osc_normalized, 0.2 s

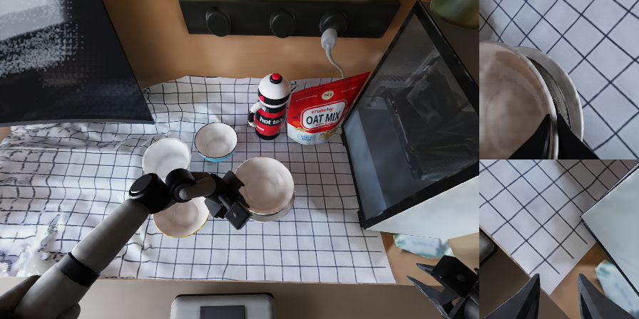R 294 -445 151, 54 28 -79, 67 -72 21, 30. L 462 -104 91, -13 -61 -78, -64 65 -40, 5. Base. Camera 287 -93 661, 48 0 -88, -2 -100 -1

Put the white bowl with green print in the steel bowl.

[0.000, 0.000, 0.000, 0.000, 0.000, 0.000, 0.32, -0.007, 0.002, -0.046, 0.000, 0.001, -0.006, 1.00, 0.000, 0.000, 0.000]
